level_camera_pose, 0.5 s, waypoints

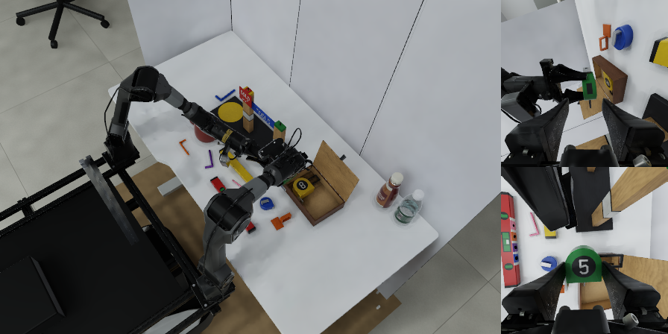R 115 1168 699, 0 93 38, 80 -22 55, 60. L 49 1165 746, 83 13 -54, 7 94 34, 55. Camera 1291, 0 85 52, 100 0 0
R529792425500593538580478555060 L512791436583513446507594534055

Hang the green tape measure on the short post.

R523790427498590544580475554019 L512791436583513446507594534054
